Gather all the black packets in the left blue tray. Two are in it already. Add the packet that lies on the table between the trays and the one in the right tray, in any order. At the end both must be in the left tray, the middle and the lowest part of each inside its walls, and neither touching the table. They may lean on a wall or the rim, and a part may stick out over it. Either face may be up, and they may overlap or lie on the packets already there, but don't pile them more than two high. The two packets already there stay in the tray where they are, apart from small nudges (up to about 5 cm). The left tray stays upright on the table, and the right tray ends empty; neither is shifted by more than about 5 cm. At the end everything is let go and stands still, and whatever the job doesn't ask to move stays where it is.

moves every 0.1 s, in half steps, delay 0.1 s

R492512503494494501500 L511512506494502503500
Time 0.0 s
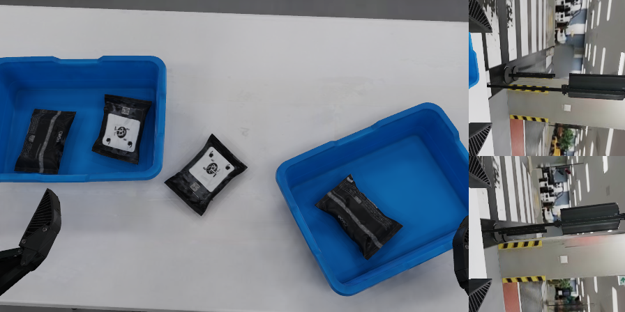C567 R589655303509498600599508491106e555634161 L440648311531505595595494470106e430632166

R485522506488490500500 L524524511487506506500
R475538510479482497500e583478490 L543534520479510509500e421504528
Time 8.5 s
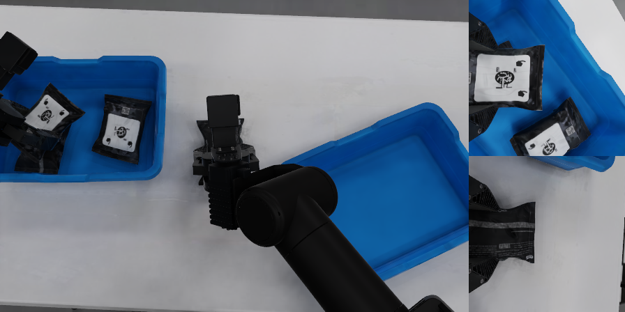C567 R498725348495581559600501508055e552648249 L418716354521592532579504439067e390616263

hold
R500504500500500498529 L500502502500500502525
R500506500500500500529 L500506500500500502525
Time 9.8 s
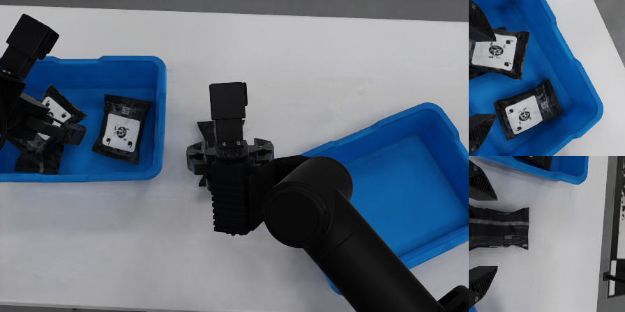C567 R501702341495580560600500508083e565649246 L434701351515592536588504452091e391619263

R614454481514502500500 L625504485501474496500e591586501
R612458481514500502500 L631506481499474492500
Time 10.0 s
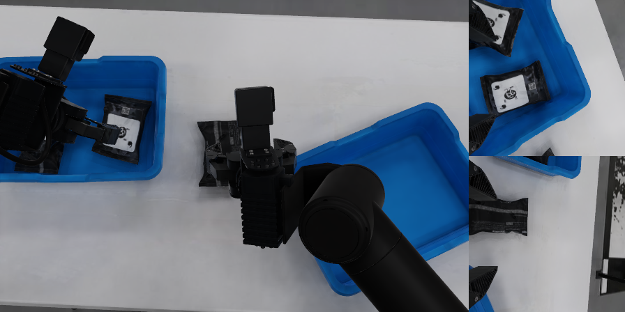C567 R510697338494577564600500509083e574648241 L447701350512591539592505461091e399627263

R618462480514500502500 L625506483499472496500
R619460482514502500500 L625506483499472496500
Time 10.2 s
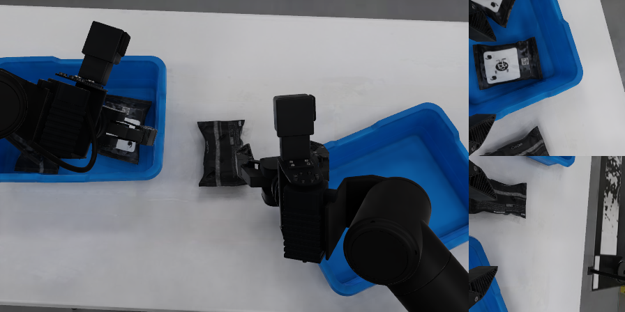C567 R522693336493573568600501509083e585646235 L460701348509591541595504471091e410635263

R617462483514502500500 L625510481501474494500
R613462483514502500500 L619512484501472496500
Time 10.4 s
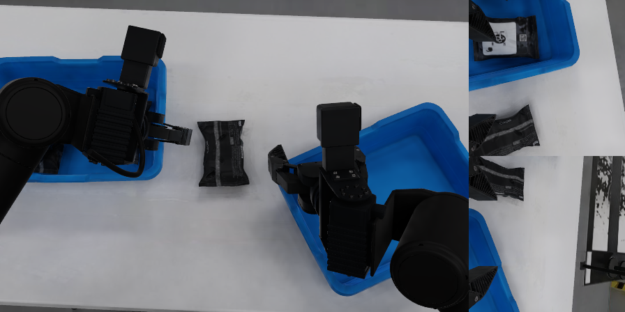C567 R533689334493570571600501509083e595642229 L473702347506591542598502481091e421640262

R595470486512502498500 L613524483500470498500
R571478489510502501500 L611532485499470496500e584512496
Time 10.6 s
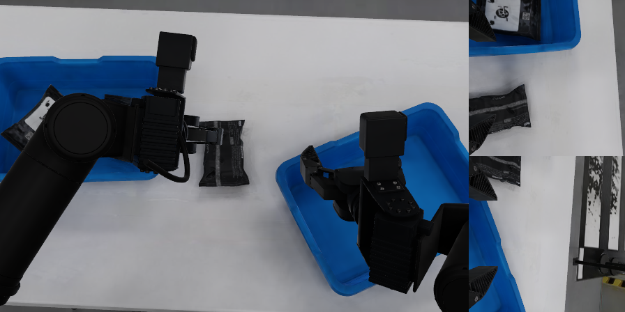C567 R544685333493566575600500509083e604637223 L484703346502590544600501492091e431644261

R538490494e518484471 L569546488500476498500e548504499
R516498498e500500488 L530548498500482502500
